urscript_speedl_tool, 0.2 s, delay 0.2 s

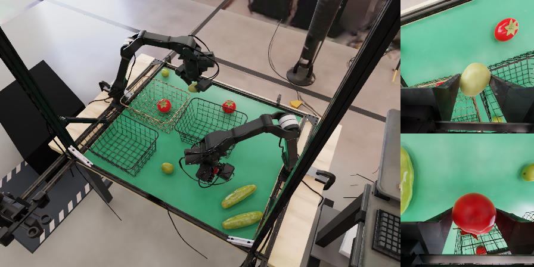R 39 1008 566, -5 97 23, -87 -15 47, 68. L -26 927 950, 11 99 5, 72 -4 -69, 51. Camera 1093, 0 81 59, 100 0 0

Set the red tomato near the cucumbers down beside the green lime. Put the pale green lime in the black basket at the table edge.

speedl(in_tool([0.064, 0.099, 0.076, 0.00, 0.00, 0.00]), a=5) # right
rq_move(165) # right
speedl(in_tool([-0.275, 0.016, -0.048, -0.09, 0.02, 0.10]), a=5) # left
rq_move(223) # left
